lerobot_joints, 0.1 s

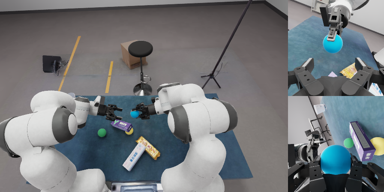R joints -5 12 12 -139 83 112 -83, 448 9 192, -1 94 -34, -34 -32 -88, 48. L joints 10 7 -2 -140 -69 104 81, 437 102 209, -3 -92 -39, -94 -11 32, 85. Camera -90 -65 1069, 62 1 -79, -2 -100 -3
{"right_j1.pos": -4.8, "right_j2.pos": 11.8, "right_j3.pos": 11.5, "right_j4.pos": -138.7, "right_j5.pos": 83.3, "right_j6.pos": 112.0, "right_j7.pos": -83.0, "right_grip.pos": 56, "left_j1.pos": 10.5, "left_j2.pos": 7.0, "left_j3.pos": -1.9, "left_j4.pos": -139.9, "left_j5.pos": -68.7, "left_j6.pos": 103.7, "left_j7.pos": 80.7, "left_grip.pos": 100}

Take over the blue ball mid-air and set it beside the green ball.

{"right_j1.pos": -4.8, "right_j2.pos": 11.8, "right_j3.pos": 11.5, "right_j4.pos": -138.7, "right_j5.pos": 83.3, "right_j6.pos": 112.0, "right_j7.pos": -83.0, "right_grip.pos": 9, "left_j1.pos": 11.0, "left_j2.pos": 9.6, "left_j3.pos": -1.6, "left_j4.pos": -139.1, "left_j5.pos": -71.3, "left_j6.pos": 101.4, "left_j7.pos": 80.8, "left_grip.pos": 100}
